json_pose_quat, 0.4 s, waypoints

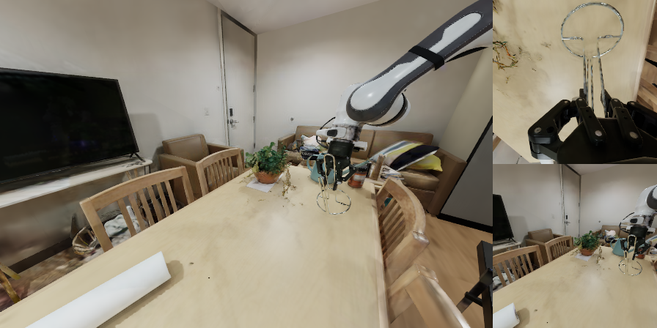R 568 -38 172, -3 23 -97, -100 -6 1, 34. Camera 366 503 456, 74 -56 -37, -60 -80 -1
{"arm": {"position": [0.568, -0.038, 0.172], "rotation": [0.077, -0.724, 0.680, 0.089], "gripper": 0.034}}

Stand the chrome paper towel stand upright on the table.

{"arm": {"position": [0.580, -0.030, 0.165], "rotation": [0.212, -0.696, 0.646, 0.229], "gripper": 0.000}}
